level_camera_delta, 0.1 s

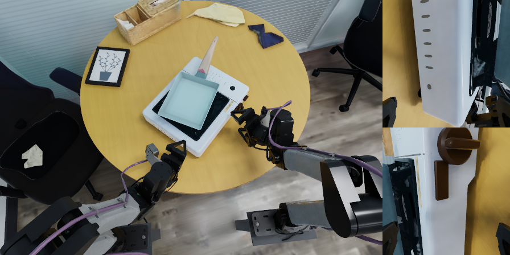R 159 734 342, -58 51 63, 40 86 -33, 89. L -50 733 228, 40 46 80, 28 -89 37, 89. Camera 813, -1 92 40, 100 1 0

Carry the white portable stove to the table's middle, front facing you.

R488503513502501500501 L507505513500500499501
